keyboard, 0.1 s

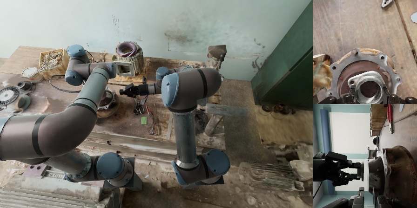R -241 863 615, -99 1 -11, 1 100 1, 17. L -391 832 615, 0 100 -1, 47 1 88, 46. Camera 1009, -2 85 52, 100 2 0

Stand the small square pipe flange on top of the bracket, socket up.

L> d1 f1 s1 x40
